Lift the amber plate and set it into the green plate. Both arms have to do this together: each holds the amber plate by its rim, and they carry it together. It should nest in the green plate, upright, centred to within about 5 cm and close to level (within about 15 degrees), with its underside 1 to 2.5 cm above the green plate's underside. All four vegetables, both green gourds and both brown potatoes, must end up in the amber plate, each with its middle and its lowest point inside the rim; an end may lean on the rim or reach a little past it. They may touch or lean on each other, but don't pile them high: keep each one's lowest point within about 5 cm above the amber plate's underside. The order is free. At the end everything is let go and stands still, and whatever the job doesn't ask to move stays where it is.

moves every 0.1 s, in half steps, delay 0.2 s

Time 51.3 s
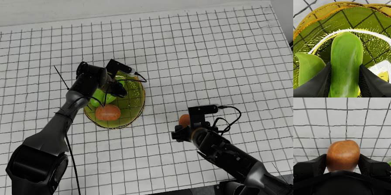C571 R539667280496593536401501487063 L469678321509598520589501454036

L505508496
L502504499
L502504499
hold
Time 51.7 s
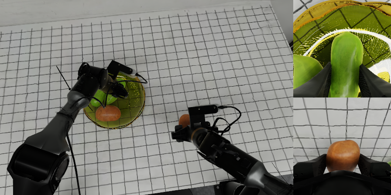C571 R539667280496593536401501487063 L469679321510598519588500453036

L502502499500500500514
L502502499500500500514
L500502500500500500511
hold
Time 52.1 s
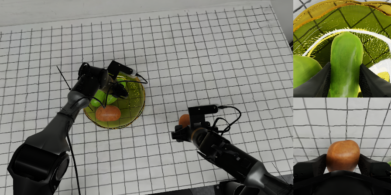C571 R539667280496593536401501487063 L470680320510598519588500453048

L497496503
L497496503
R480492514 L497498503
R461484528500498500490 L497498503
R441480539499496498490 L496482501
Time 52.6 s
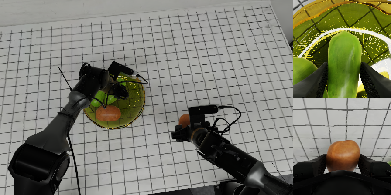C571 R538667281496593537401501487063 L470680320510598519588500453049

R434484543499494498490 L496466498
R437488540499494498490 L496456495
R436490539499494498490 L491432492500498500506
R433492538497494497490 L485414492501498502506
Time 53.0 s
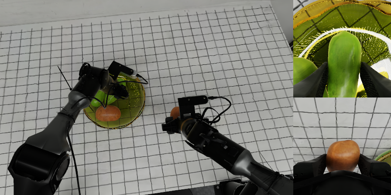C571 R528663288495593537401501485063 L470678320510598518588500453049

R430494538497494497490 L479406491
R429498537497494497490 L452422493503490500500
R430500535497494497490 L428440498503482500500
R428502535499494498490 L411454500503478500500
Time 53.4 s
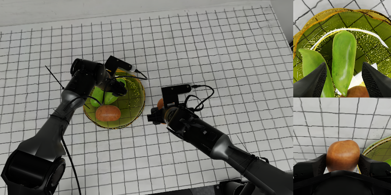C571 R516661295494593536402501482063 L468666319511598519588500453054

R451504523 L432472497500484500500
R450508521499494498490 L433478492498484501505
R444510524497494497490 L426480490498482501505
R430512528499492498490 L415478486501480502500
